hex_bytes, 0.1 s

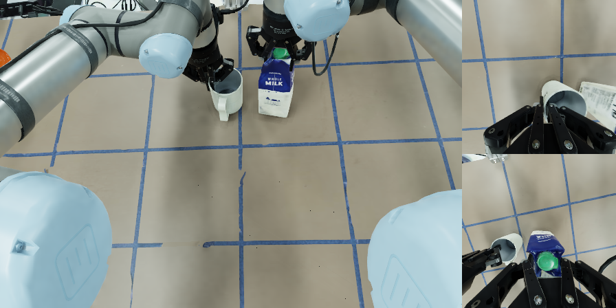R 63 614 489, 0 100 1, 98 0 -18, 52. L -97 700 502, 3 100 0, 100 -3 -5, 7. Camera 782, -6 91 41, 100 7 0

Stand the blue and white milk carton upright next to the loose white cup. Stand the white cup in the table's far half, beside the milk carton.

80080080080080080000C8048057FE7F87F480E80B
